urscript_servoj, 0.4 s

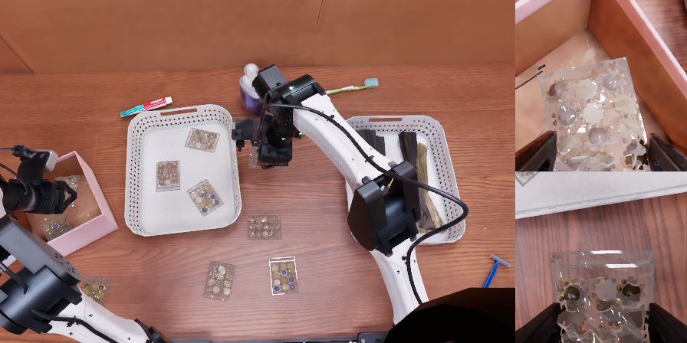R joints 30 138 129 -74 -12 -56, 419 24 104, 1 25 -97, 100 -7 -1, 52. L joints 45 114 87 -56 24 51, 333 485 101, 38 -21 -90, -17 -97 15, 56. Camera 6 58 896, 42 -1 -91, -3 -100 0
servoj([0.5158, 2.4073, 2.2595, -1.2873, -0.2119, -0.9818]) # right
rq_move(110) # right
servoj([0.7855, 1.9863, 1.5152, -0.9697, 0.4232, 0.8956]) # left
rq_move(97) # left

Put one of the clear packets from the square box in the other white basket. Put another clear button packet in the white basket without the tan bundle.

rq_move(224) # right
servoj([0.7875, 1.9281, 1.5507, -0.9774, 0.4256, 0.8975]) # left
rq_move(212) # left
